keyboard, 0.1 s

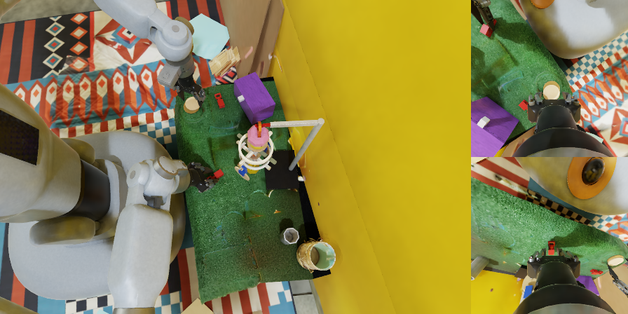R -69 833 240, 41 87 28, -57 0 82, 35. L -157 840 520, 0 100 0, -91 0 42, 69. Camera 848, 0 94 35, 100 0 0

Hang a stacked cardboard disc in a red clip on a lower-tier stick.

L> f1 z2
